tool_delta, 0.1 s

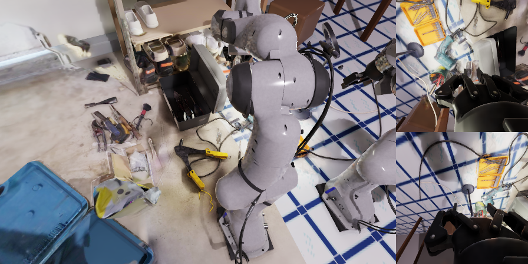R 619 697 725, -6 93 36, -99 0 -17, 88. L 174 739 901, 0 99 10, -100 -1 1, 37. Camera 1056, 0 81 58, 100 0 0

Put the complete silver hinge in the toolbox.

R500500500500500500501 L498536488501500495464
